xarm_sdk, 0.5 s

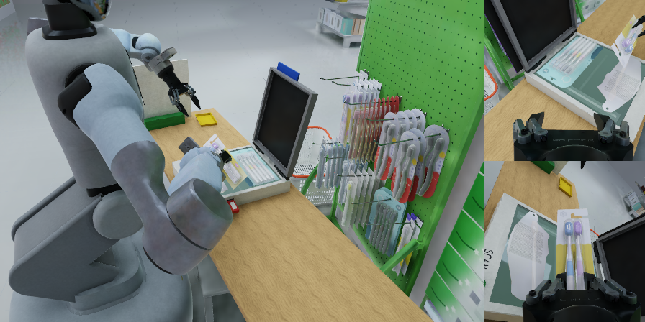R 345 -28 601, 52 68 -51, 75 -8 66, 26. L 365 308 640, 35 -57 -74, -85 -53 0, 76. Camera -36 -909 1229, 38 75 -54, 89 -45 0
right.set_servo_cartesian([345.3, -28.5, 601.4, 127.9, -33.2, 119.2])
right.set_gripper_position(212)
left.set_servo_cartesian([364.5, 308.3, 639.7, 179.9, -41.9, -57.8])
left.set_gripper_position(624)

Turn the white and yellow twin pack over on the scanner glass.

right.set_servo_cartesian([385.9, 24.5, 571.8, 167.2, -37.3, 95.0])
right.set_gripper_position(0)
left.set_servo_cartesian([364.1, 307.5, 640.3, 179.7, -42.0, -57.7])
